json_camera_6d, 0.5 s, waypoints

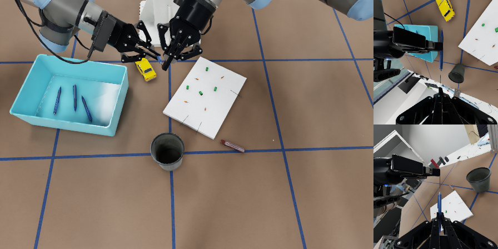R -93 -207 718, 83 37 42, -52 79 34, 9. L -53 -151 612, -52 79 34, 83 36 42, 0. Camera 802, 5 -41 -91
{"right": {"position": [-0.093, -0.207, 0.718], "rotation": [0.205, 0.496, -0.844, -0.517, 0.786, 0.337], "gripper": 0.009}, "left": {"position": [-0.053, -0.151, 0.612], "rotation": [-0.207, -0.501, 0.840, 0.832, 0.362, 0.421], "gripper": 0.000}}

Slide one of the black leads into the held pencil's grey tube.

{"right": {"position": [-0.093, -0.207, 0.718], "rotation": [0.203, 0.496, -0.844, -0.516, 0.787, 0.338], "gripper": 0.000}, "left": {"position": [-0.055, -0.155, 0.617], "rotation": [-0.207, -0.500, 0.841, 0.832, 0.362, 0.420], "gripper": 0.000}}
